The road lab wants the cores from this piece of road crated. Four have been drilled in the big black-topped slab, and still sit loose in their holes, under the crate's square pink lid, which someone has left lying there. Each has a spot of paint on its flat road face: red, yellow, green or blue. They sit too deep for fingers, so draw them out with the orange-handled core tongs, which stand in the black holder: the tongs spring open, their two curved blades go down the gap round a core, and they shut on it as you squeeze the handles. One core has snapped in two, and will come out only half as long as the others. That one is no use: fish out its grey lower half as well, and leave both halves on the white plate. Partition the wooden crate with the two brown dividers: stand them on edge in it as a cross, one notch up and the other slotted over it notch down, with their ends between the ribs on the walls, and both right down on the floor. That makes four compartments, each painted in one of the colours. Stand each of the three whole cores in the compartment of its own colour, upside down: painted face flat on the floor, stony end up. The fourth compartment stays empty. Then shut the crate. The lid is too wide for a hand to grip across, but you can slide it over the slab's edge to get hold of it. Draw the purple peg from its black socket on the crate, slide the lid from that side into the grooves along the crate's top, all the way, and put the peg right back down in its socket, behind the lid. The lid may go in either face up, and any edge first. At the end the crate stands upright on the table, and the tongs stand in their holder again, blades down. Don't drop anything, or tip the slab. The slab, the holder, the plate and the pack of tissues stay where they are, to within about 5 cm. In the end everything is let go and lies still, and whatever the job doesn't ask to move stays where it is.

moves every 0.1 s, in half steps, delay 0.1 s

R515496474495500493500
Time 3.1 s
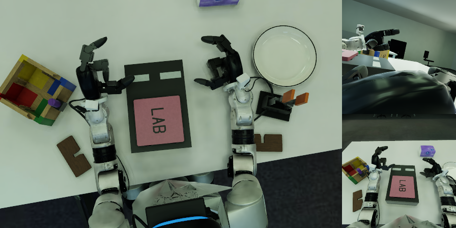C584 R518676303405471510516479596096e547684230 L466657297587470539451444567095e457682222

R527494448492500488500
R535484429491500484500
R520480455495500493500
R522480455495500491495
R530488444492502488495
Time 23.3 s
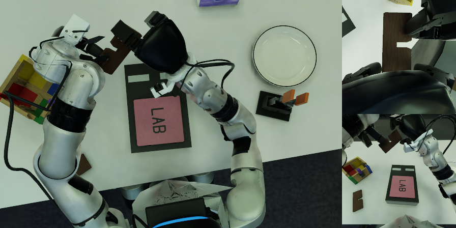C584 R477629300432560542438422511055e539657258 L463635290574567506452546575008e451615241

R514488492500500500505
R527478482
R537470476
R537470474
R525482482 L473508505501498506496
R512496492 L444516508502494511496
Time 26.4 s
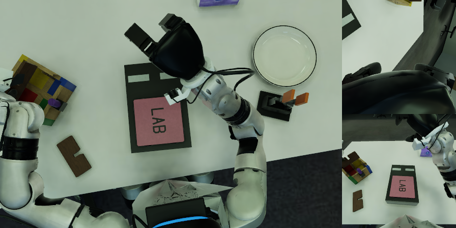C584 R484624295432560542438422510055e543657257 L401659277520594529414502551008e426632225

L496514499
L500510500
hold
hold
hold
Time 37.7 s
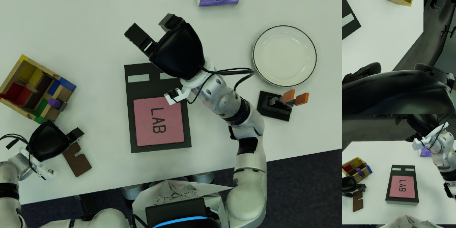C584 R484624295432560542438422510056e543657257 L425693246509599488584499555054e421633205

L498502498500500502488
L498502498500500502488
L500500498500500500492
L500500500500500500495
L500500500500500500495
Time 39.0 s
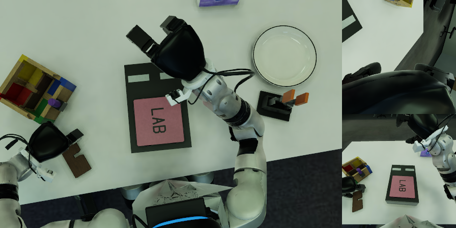C584 R486629294428558538442420511056e544661255 L425690246508599486583502556049e422631203

R515516450504480521492 L523442522503490494500
R516506444504478523492 L527434529503488492500
R516506442502478523494 L529430533505488493500
R510494441502480523491 L533430534503486492500
R503486438502480523492 L537426535503484492500
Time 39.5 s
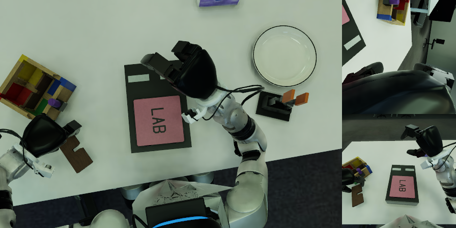C584 R490633284415544528455411504048e548671247 L429678251511599487578500563049e423627200

R499482435502480523494 L538422539504482490500
R498488453502486514500 L527444529506488491500
R487488457502486514500 L527444529503488492500
R473488455499482518500 L529434531503486492500
R465488447499480520500 L536420539506482491500
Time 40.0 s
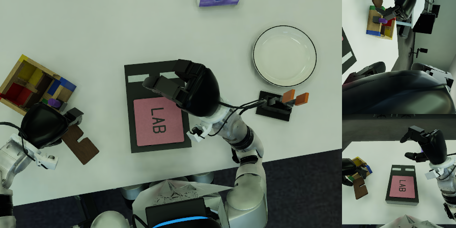C584 R488629273406530517469405499043e546676243 L435665257515598488571498570049e423626198

R474494461498486512500 L525442529505486493500
R463498467500488512500 L523442528503486492500
R447498468500486514500 L527434531503486494500
R433498464499484516500 L536420537505484493500
R452502475499490508500 L528442525503488492500
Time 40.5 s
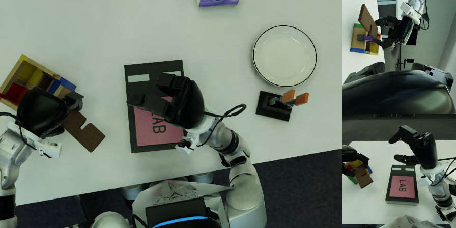C584 R479626265402517506483402497043e539678242 L441652263519598491562495578049e424624200

R474506487500494502500 L526442525503488492500
R491506494 L529434529503486494500
R495506495 L533424534505486493500
R495504493 L524444525503488494500
R495504493 L519450520503488494500
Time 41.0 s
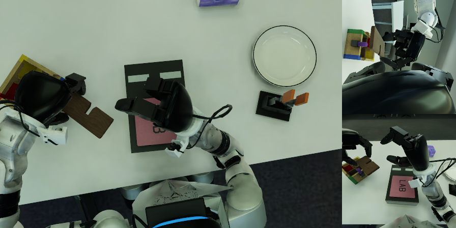C584 R476626263401515504484401496043e536678242 L446641268523597493555493583049e424623205

R497504495 L517452519503490494500
L517454519505492495500
L514460515503492494500
L512466512503494496500
L510470510505496497500
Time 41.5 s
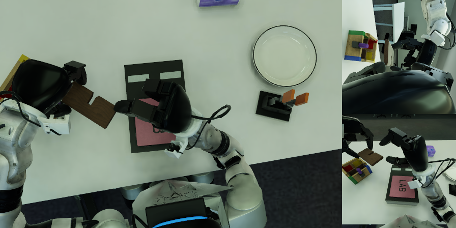C584 R476627263401516503484401496043e536678242 L449634271525597494549492587049e425622209

L510472510505496497500
L508472510505496497500e501502518
L510472510505496497500e503502519
L508470510506496499500
L505472507508496499500
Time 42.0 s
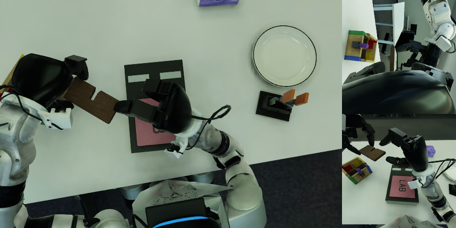C584 R476627263401516503484401496043e536679242 L451631273527596495546492588049e425622212

L503482505
L502486502
L504486503
L504486503
L504486503
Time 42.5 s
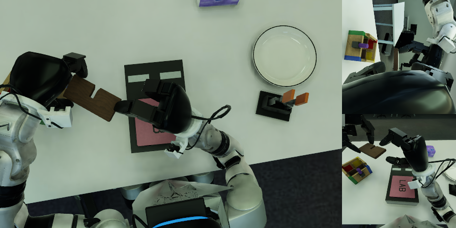C584 R476627263401516503484401496043e536679242 L451630273528596496545491589049e425621213

L502492502
L502494502
L500496500
L500498500
hold
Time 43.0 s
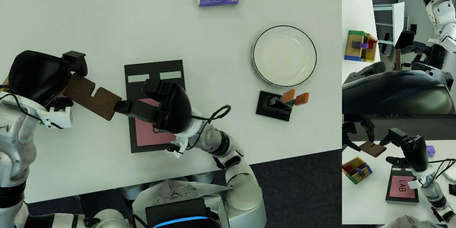C584 R476627263401516503484401496043e535679242 L451629273527596498546489588049e426621213

hold
R487500502498502502500
R479502504
R476504508
R484506507
R487504506500504500500
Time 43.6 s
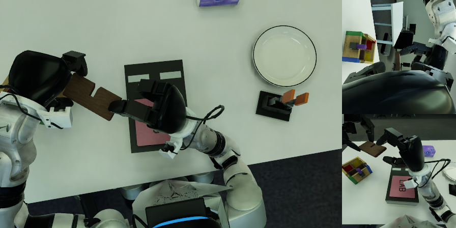C584 R472627263401515504485401497043e533678242 L451629273527596498546489588049e426621213

R485502504
R483502505
R483504505
R483504505
R489502504500502500460
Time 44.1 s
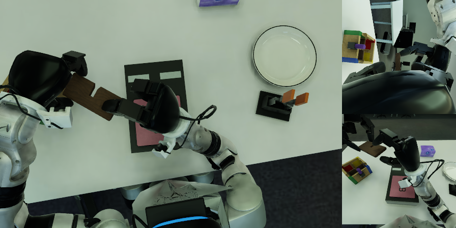C584 R469628264401515505485401497043e531678242 L451629273527596498546489588049e426621213

R495500503500502500460
R498500502500502500472
R498500502500502500490
hold
hold
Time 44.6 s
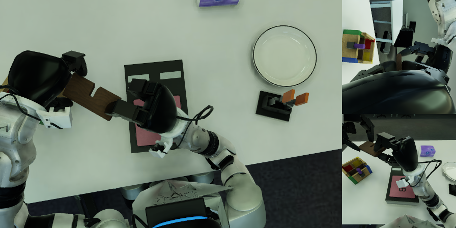C584 R469628264401514506485401497008e531678242 L451629273528596498545489588049e425621213

hold
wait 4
L500500500500502500518
L500500500500502500518
L500500500500502500512
L500502500498500500509
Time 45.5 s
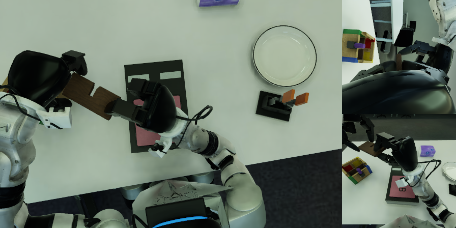C584 R468628264401515506485401497008e530678242 L451629273527596498546489588053e425621213

L500502500498500500507
L500502500498500500506
L500500500500500500506
L500500500500500500506
L494478499500500500505
L488454498502502500505
